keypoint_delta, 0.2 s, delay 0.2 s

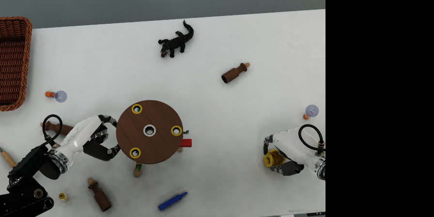R 259 883 222, -64 73 -22, -33 -1 95, 30, tips -66 115 168, -74 169 184, -68 118 134, -87 121 123, -107 124 112. L -99 833 260, 91 42 3, -6 6 100, 25, tips 29 116 189, 31 177 200, 38 127 148, 59 132 142, 80 136 135. Camera 931, 0 93 38, 100 0 0

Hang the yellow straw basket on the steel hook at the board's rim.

R499501500492500528511501472t500500500i500499500 L500500500500500506500500494t500500500i500499500m500500500l500500500
